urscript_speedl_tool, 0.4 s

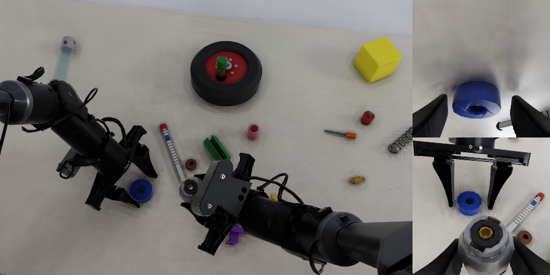R -17 645 252, -70 57 42, 42 -15 90, 44. L -121 703 286, 47 85 -22, 41 1 91, 58. Camera 722, 0 87 49, 100 0 0

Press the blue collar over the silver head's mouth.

speedl(in_tool([0.000, 0.000, 0.000, 0.00, 0.00, 0.00]), a=5) # right
rq_move(255) # right
speedl(in_tool([0.007, 0.001, 0.016, 0.00, 0.00, 0.00]), a=5) # left
rq_move(104) # left
